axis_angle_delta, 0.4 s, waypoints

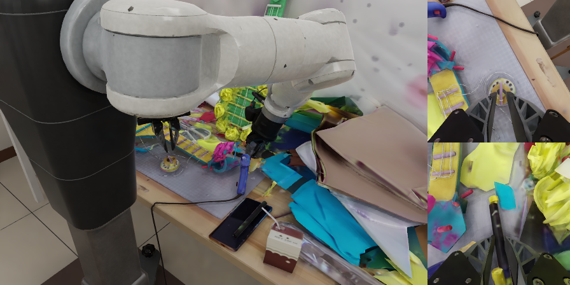R 454 -69 15, -14 34 -93, 99 -2 -16, 13. L 269 95 77, -13 -22 -97, -88 47 1, 14. Camera -249 -491 579, 65 53 -54, 63 -78 0

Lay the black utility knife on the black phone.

right position: -0.4 -2.4 11.3; rotation: -0.10 -0.19 -0.98 8.1; gripper: 0.0
left rotation: 0.27 0.30 0.91 0.1
